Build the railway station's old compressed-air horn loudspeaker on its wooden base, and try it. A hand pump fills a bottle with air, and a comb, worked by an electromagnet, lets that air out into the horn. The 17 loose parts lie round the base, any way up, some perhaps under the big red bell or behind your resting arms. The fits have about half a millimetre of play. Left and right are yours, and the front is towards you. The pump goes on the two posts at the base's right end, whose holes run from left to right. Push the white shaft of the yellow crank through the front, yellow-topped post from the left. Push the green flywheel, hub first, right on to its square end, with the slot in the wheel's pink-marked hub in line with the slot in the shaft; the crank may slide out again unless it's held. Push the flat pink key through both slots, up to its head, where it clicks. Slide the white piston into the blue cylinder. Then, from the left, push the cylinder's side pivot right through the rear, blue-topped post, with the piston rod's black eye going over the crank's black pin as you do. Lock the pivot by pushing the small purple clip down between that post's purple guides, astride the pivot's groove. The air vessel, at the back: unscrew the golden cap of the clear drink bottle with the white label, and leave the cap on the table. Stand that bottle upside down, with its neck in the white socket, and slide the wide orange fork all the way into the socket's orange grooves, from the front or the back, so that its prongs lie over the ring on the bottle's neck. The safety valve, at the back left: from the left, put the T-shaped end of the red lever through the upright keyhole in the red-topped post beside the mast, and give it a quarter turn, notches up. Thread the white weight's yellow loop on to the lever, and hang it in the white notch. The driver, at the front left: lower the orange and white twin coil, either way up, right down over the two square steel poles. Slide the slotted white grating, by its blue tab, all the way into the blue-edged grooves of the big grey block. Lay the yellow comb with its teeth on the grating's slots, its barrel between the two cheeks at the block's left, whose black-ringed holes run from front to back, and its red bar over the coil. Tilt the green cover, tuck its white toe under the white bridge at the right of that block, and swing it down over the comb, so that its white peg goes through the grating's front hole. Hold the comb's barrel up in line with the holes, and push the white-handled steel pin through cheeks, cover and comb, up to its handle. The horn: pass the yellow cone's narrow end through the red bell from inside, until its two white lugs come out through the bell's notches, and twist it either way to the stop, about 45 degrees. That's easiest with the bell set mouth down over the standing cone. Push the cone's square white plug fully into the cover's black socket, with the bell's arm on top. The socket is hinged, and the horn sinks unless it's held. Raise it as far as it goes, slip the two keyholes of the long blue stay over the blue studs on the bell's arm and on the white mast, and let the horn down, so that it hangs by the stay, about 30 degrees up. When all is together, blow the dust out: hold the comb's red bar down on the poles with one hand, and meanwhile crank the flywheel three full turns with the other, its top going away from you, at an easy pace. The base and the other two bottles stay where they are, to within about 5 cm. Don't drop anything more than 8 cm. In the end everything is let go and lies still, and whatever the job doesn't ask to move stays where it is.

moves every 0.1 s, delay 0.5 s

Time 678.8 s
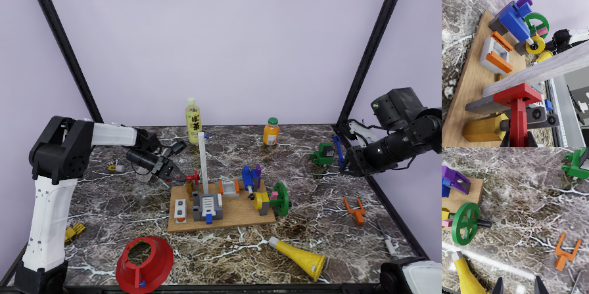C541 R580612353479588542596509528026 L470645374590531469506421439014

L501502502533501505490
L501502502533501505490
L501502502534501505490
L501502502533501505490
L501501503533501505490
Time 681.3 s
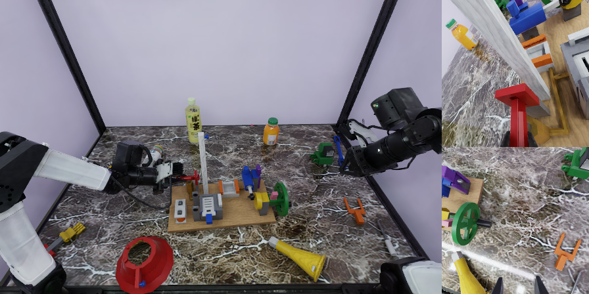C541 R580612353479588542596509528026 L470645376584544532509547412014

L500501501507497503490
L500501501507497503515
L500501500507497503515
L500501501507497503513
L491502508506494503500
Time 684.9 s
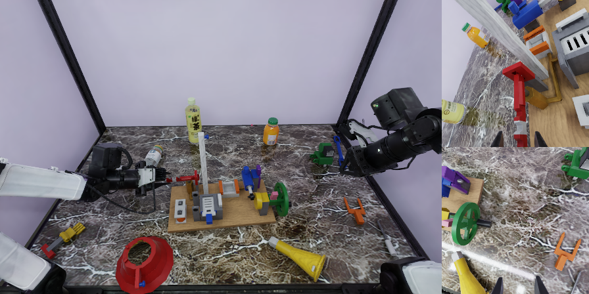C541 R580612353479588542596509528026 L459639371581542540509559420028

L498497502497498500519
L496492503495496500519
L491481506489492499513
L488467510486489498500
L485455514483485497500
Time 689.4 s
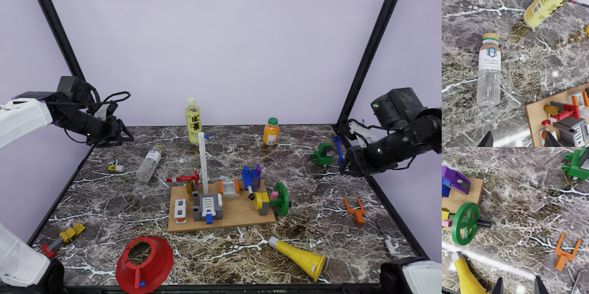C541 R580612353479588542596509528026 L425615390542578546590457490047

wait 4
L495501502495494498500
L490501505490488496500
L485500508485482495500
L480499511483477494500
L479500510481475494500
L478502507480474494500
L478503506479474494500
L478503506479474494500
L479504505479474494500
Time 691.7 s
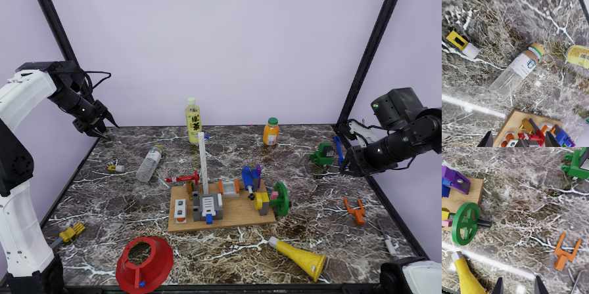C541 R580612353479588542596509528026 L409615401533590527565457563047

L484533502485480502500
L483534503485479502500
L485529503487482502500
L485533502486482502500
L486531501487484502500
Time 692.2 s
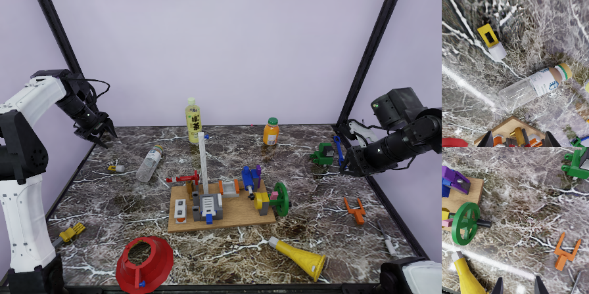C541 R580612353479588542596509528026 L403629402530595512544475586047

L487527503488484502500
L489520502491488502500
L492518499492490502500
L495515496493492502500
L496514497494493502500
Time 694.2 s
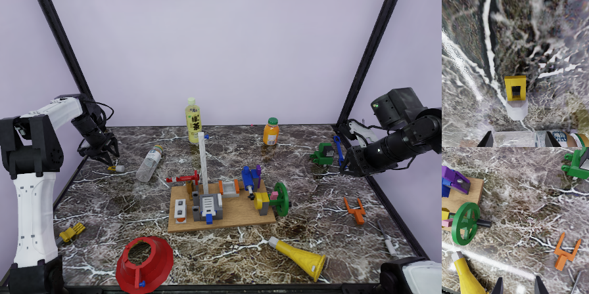C541 R580612353479588542596509528026 L397653405527596497514499599047

L500503498
hold
hold
hold
hold
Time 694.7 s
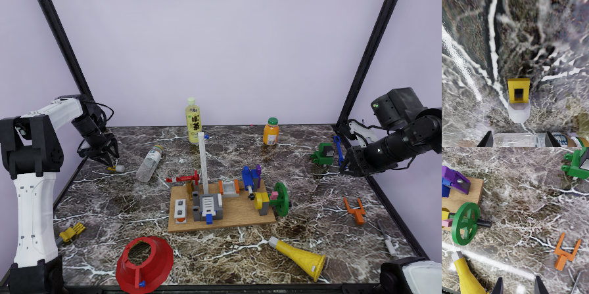C541 R580612353479588542596509528026 L397654404526596496512501599047

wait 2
L502502500
L503505500500501501500
L505512500
L505516501
L506516504
L505509508503500501500
L504508509504500501500
L503508507503500501500
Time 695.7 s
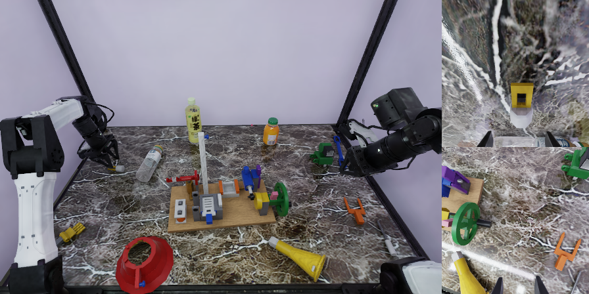C541 R580612353479588542596509528026 L397655404526596495511502599047

L504510506
L504510505
L503508506
L503509505
L503508505
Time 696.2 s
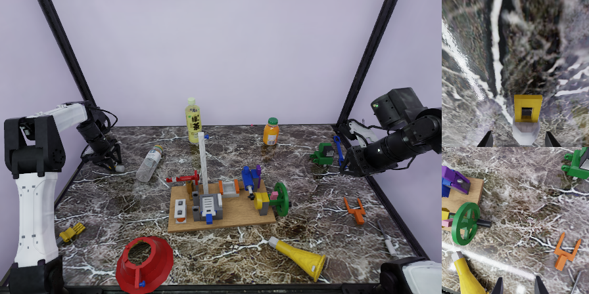C541 R580612353479588542596509528026 L398660403525596494511504599047

L502507504
L502505504
L502504504
L502503504
L502503504
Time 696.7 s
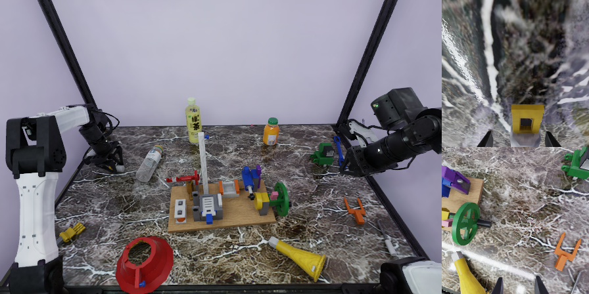C541 R580612353479588542596509528026 L399662403525597494511503599047

L502503503
L501502502
hold
hold
hold
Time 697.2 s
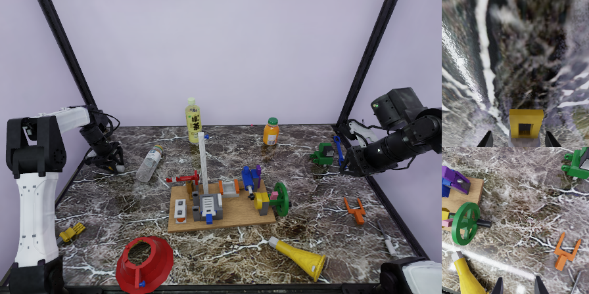C541 R580612353479588542596509528026 L399663404525597495511502599047

hold
L500499500500500500466
L500499500500500500466
L500499500500500500478
L500499500500500500490
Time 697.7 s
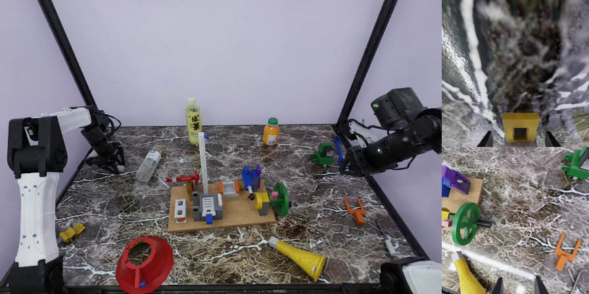C541 R580612353479588542596509528026 L400664404525597495512502599047

L500499500500500500490
L500499500500500500490
hold
hold
hold
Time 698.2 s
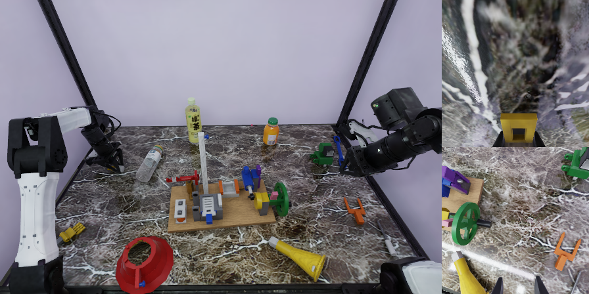C541 R580612353479588542596509528026 L399664404525597495512502599025

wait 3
L500495500
L500491500
L500480500501501500490
L501470500502502500490
L504465498506506500490
L507463495510510500490
L511465491515515500490
L514465492521519500490
L515469497526522500490
L516473503528523499490
L516476507529524499490
L517476508530524498490
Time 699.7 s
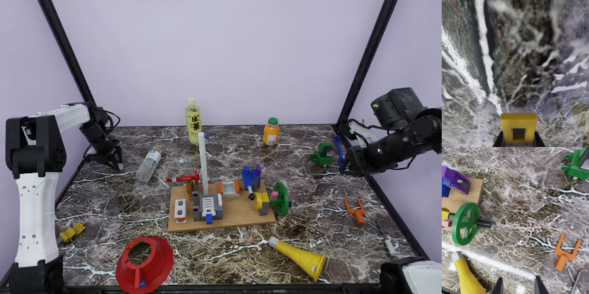C541 R580612353479588542596509528026 L400659403525597495515501599025

L518475508530525498490
L519473508531525498490
L520472509531525497490
L521472508531526497490
L521472507531526497490
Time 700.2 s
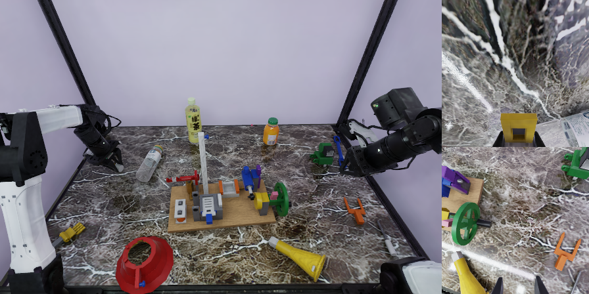C541 R580612353479588542596509528026 L405654396524597507536484592025

L521472507532526498490
L522471506532526498490
L522471507532526498490
L518473510527520498490
L517474510525519497490
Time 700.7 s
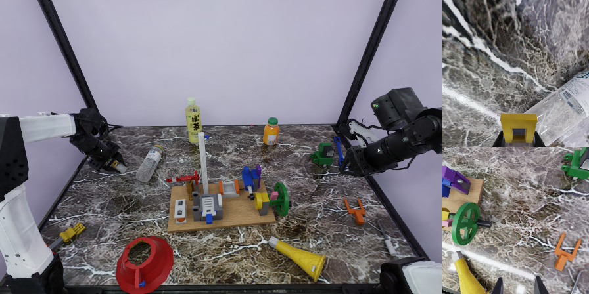C541 R580612353479588542596509528026 L410650392530593523556463574025

L516475509524518497490
L516475506523518497490
L514476506520515498490
L513475507520514498490
L513476507520514498490
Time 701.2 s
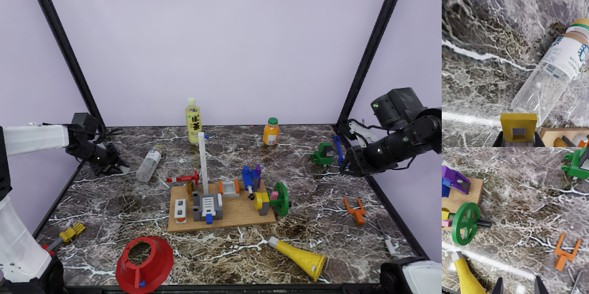C541 R580612353479588542596509528026 L415647390538585537571448547025

L514477504520515498490
L515476503521516497490
L513476505519513497490
L511477507517510497490
L509479508514508498490
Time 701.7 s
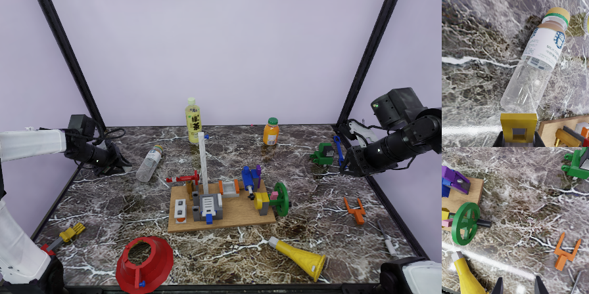C541 R580612353479588542596509528026 L418645390543580541575443533025

L507481508512506498490
L507482507511506498490
L507482506511506498490
L506483506510505498490
L504487504507503498490
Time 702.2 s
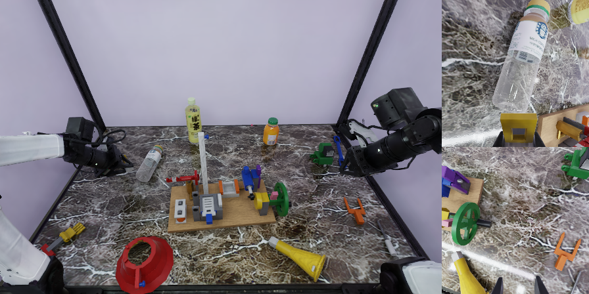C541 R580612353479588542596509528026 L420644389548576544577439520025

L503494503504502499490
hold
L500503500
L499503499
L499503499
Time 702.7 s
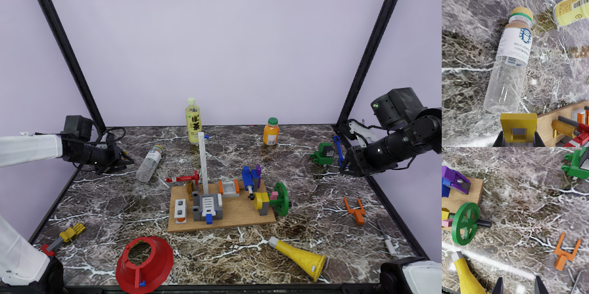C541 R580612353479588542596509528026 L421640390551572548577437512025

L499503499
L499503499
L499503499
L499503499
L499503499
L499503499
L504502496504505500490
L509502493510511500490
L513503491516516500490
L516498493522520500490
L517493497526521500490
L518489499529522499490
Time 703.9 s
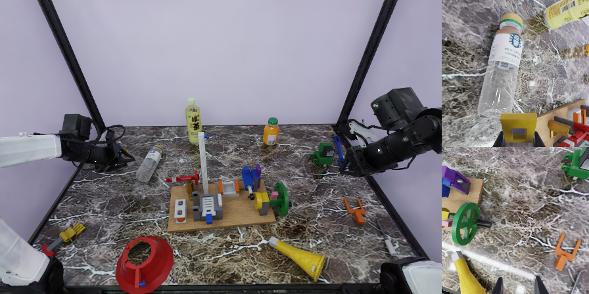C541 R580612353479588542596509528026 L422638391552569549577436508025

L518488499530523499490
L519489498530523499490
L519491497530524499490
L519494496529524499490
L519498495527524499490
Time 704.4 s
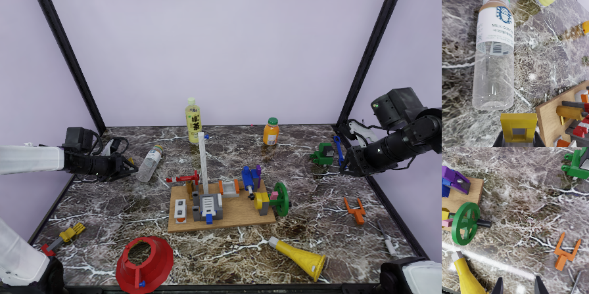C541 R580612353479588542596509528026 L426645385561564547576437488025

L519500494526524499490
L520500492526524498490
L520500491526524498490
L520501490526524498490
L520501489526524498490
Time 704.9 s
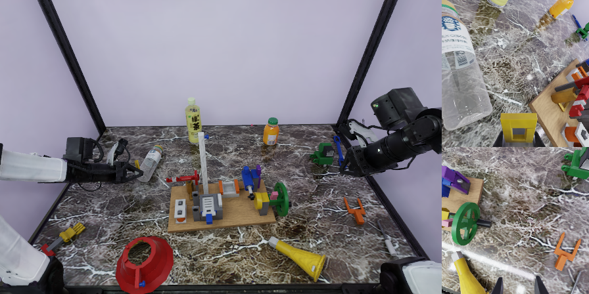C541 R580612353479588542596509528026 L431645382573551546568445452025

L520501488526524498490
L519502487526524498490
L519502487525524498490
L518502487525524498490
L519500490524522498490
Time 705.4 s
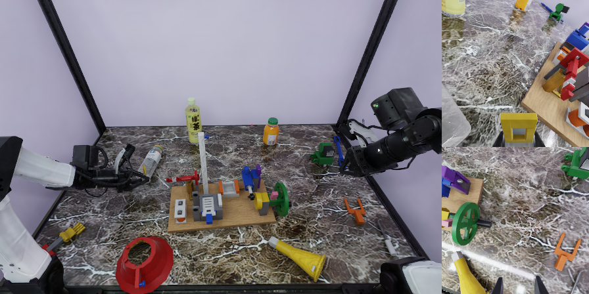C541 R580612353479588542596509528026 L437648379584540537552460425025

L518498492521520497490
L514497493515515497490
L513497495509511497490
L512496497505507497490
L512496498503506497490
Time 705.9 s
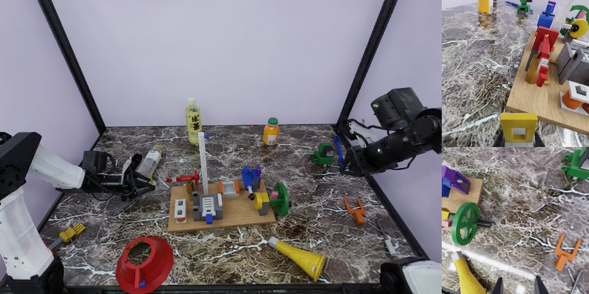C541 R580612353479588542596509528026 L443652375592532523530483406025

L512496500502505497490
L511496502502504497490
L511495503501503497490
L509495504501502498490
L506495504
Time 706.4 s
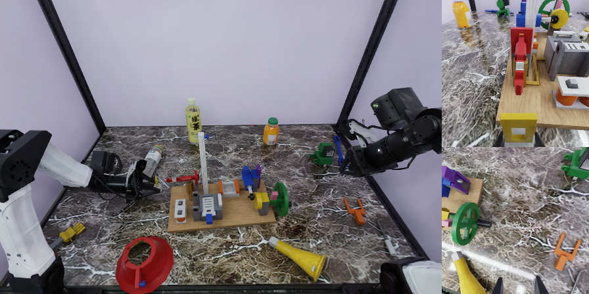C541 R580612353479588542596509528026 L448652373594529515516498401025

L503495504
L502496504
L502496504
L502497504
L501497502
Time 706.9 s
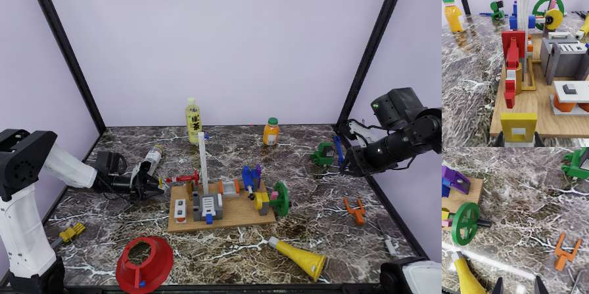C541 R580612353479588542596509528026 L451653372595528512512501401025

hold
hold
hold
L503500500500501499490
L506499501501502499490
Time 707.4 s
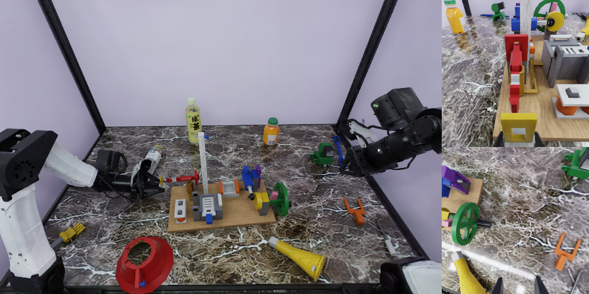C541 R580612353479588542596509528026 L452652373595528513513501401025

L506500501
L507499502502502500490
L507498503502502500490
L505498503
L503499502
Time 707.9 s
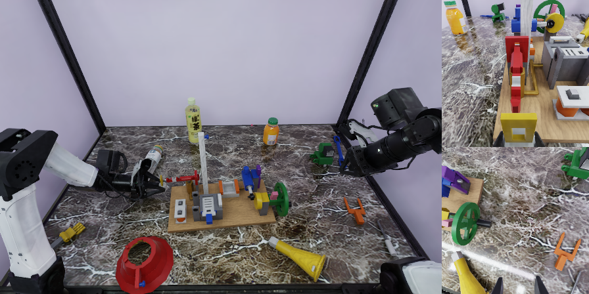C541 R580612353479588542596509528026 L453652373596527512512500401025

hold
hold
hold
L500502501
L500502501
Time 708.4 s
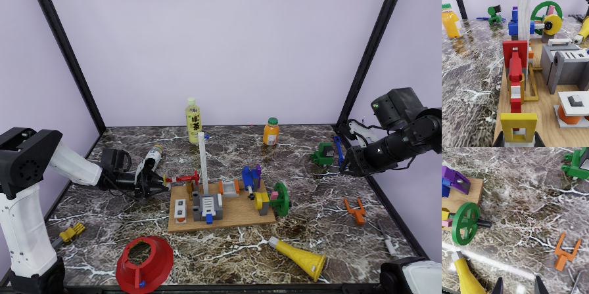C541 R580612353479588542596509528026 L455651374596526509509502400025

L500502501
hold
hold
hold
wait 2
L502500500501501500490
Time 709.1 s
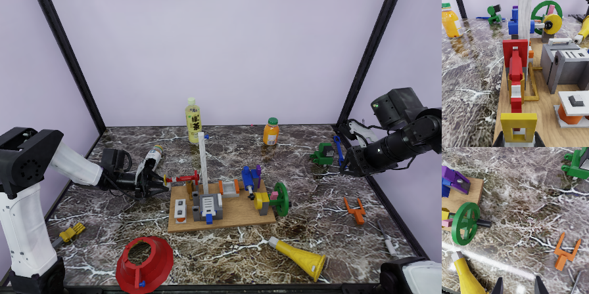C541 R580612353479588542596509528026 L455652374596527509509501400025

L503500501
L505500501
L506500500501502500490
L506500500
L505500501501502500490
L505500500
L505500500
L504500499
L502500500
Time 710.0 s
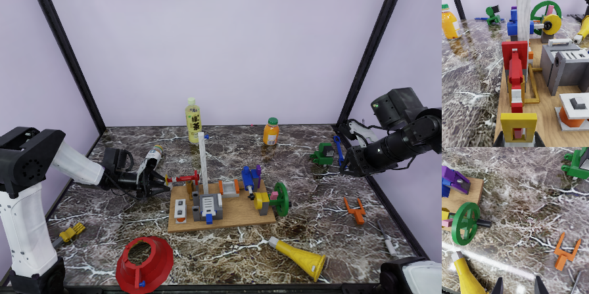C541 R580612353479588542596509528026 L457651374596526508508502400025

hold
hold
hold
L501500501
L502500501500499499490
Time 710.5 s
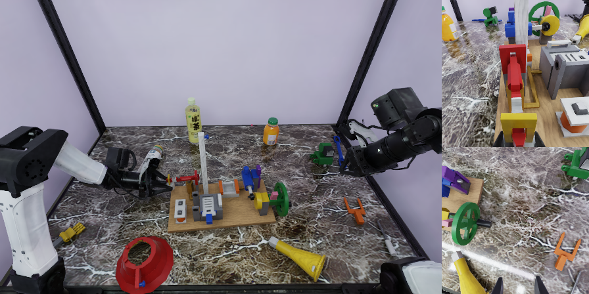C541 R580612353479588542596509528026 L458651374596526506506503400025

L504500500500497499490
L505501499499495498490
L506502497498494498490
L507503498498494499490
L506503502499494500490
L506503503500495501490
L504504502500496501490
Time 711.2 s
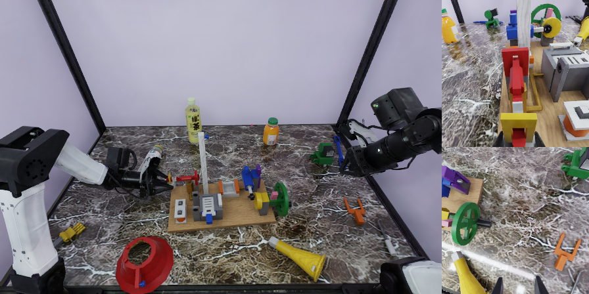C541 R580612353479588542596509528026 L459650375597525507506503400025

L502505501499496502490
L500506501499496502490
L499506500499496502490
L498506500499497502490
L498507499499497502490
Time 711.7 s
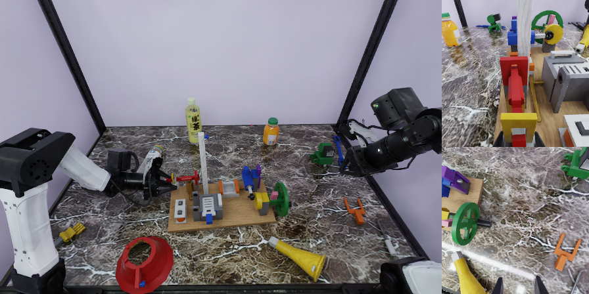C541 R580612353479588542596509528026 L462650374597522509509502400025

L498507499499497502490
L498506499499497502490
L499504500
hold
hold
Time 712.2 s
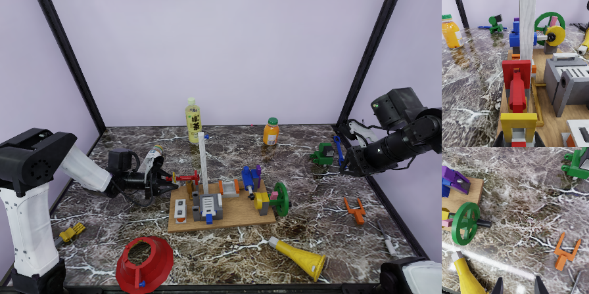C541 R580612353479588542596509528026 L463649375597521510510502401025

hold
hold
hold
L500502499
L500504499
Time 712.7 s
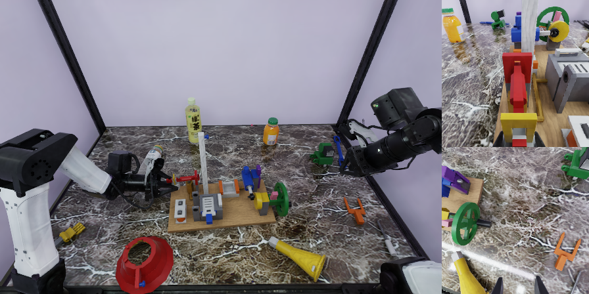C541 R580612353479588542596509528026 L463651375596523513513501401025

L500506499
L500508499500500501490
L500505499
L500503500
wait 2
L500501500501500500516
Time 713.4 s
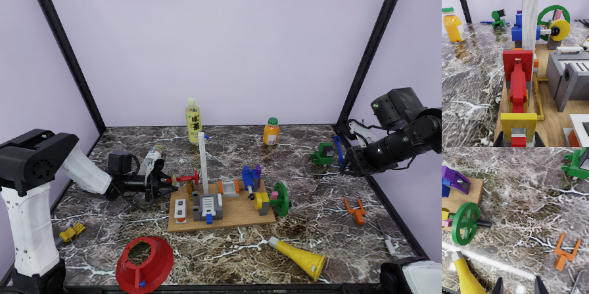C541 R580612353479588542596509528026 L463652375596523513513501401025

L500501500501500500516
L500501500501500500513
hold
hold
hold
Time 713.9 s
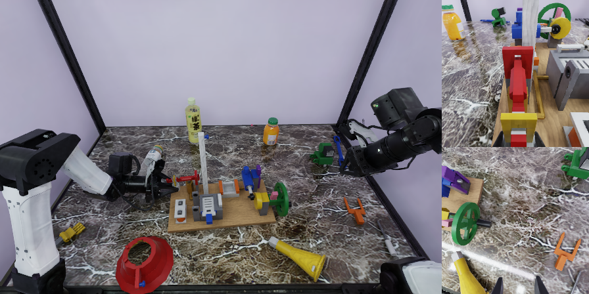C541 R580612353479588542596509528026 L463653374596524513514501401025

hold
hold
L496499500
L492499501
L487498500
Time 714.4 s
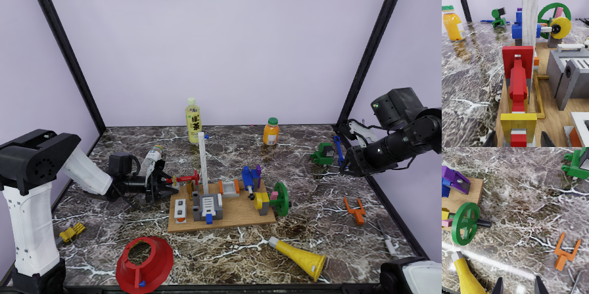C541 R580612353479588542596509528026 L463653374596524513514501401039

L485496498
L482495497
L483492496
L486488495
L488486495
L488485494500502498500
L488486494500502498500
L490487494500502498500
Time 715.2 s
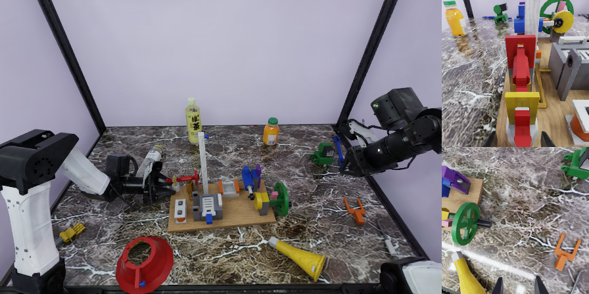C541 R580612353479588542596509528026 L459655375595526515515502401039

L493488495500502497500
L496489495499502497500
L497489496499502497500
L497488497500502497500
L497488497500502497500
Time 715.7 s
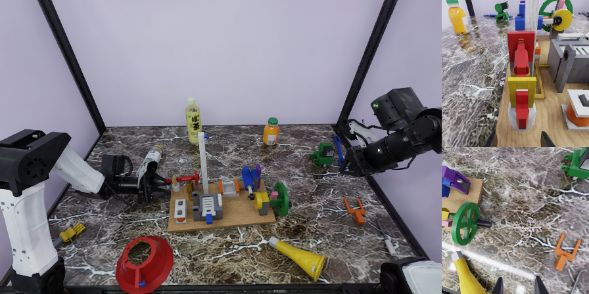C541 R580612353479588542596509528026 L456654374595527516516502401039

L497489498500502497500
L498492498
L499496499
hold
hold
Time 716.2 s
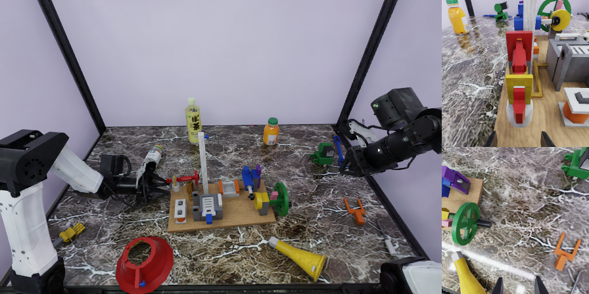C541 R580612353479588542596509528026 L455654374595526515515502401039

hold
L500499502
L500499503
L500499502
L500499502
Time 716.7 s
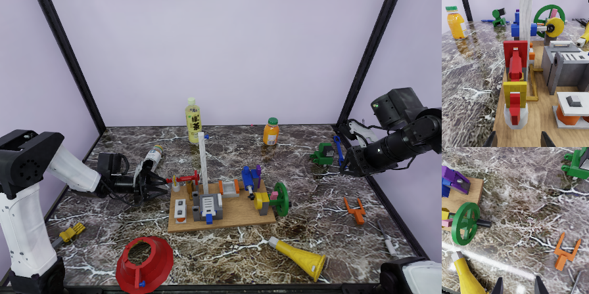C541 R580612353479588542596509528026 L454651373596524513513501401039

L500499502
L500499502
L500499502
L499492503500499501537
L499484505500498502537
L497466507498496503524
L496454509496493505500
L494446509492491507500
L493444509488489508500
L492448508484488509500
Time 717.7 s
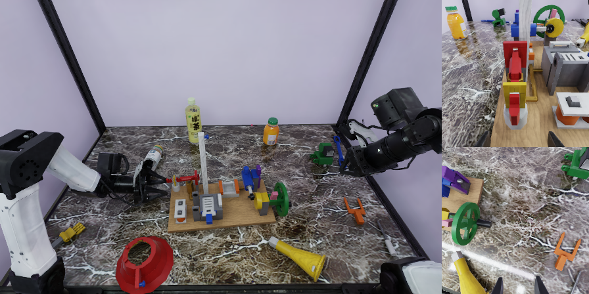C541 R580612353479588542596509528026 L454650373596524513513501401063

L491453507480488509500
L490460507478487510500
L489464508478486510500
L487480510476483512500
L485493512476481513500
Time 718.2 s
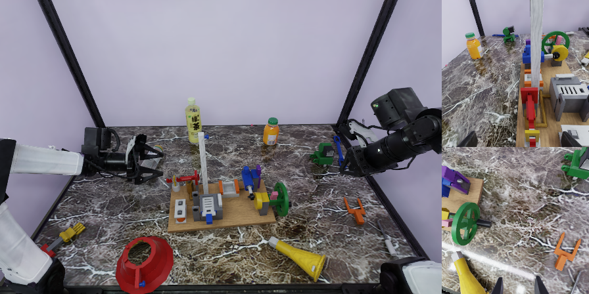C541 R580612353479588542596509528026 L454625377595525520518508402075

L483508516475478515500
L482518519475477516500
L482523522475476516500
L483528524474476517500
L483529524474475517500
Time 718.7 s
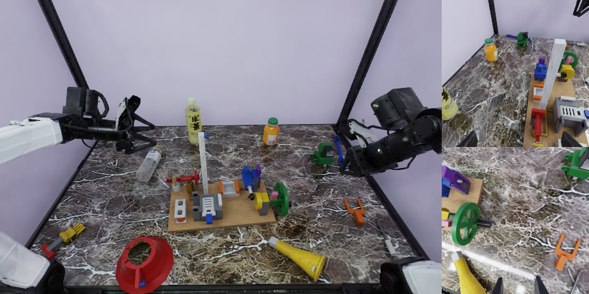C541 R580612353479588542596509528026 L451602382589535528530501405075

L484527523476475517500
L484525521477476517500
L483524521477476517500
L482524522477475518500
L482525520477475518500
